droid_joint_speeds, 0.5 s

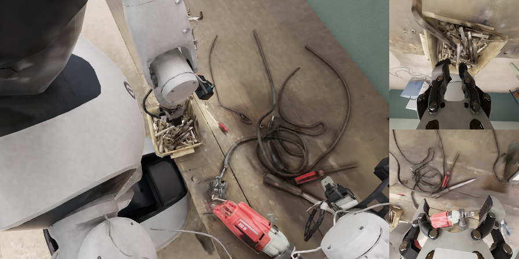R joints -46 -18 72 -114 -15 15 80, 460 -348 220, 55 14 -82, 26 -97 1, 120. L joints -52 -91 44 -125 -124 34 -2, 200 41 85, -9 2 -100, 6 -100 -2, 18. Camera 145 -233 775, 14 30 -94, 91 -42 0

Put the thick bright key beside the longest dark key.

[0.00, 0.00, 0.00, 0.00, 0.00, 0.00, 0.00, 0.00, 0.03, -0.07, -0.03, 0.02, -0.04, -0.02, 0.07, 0.85]
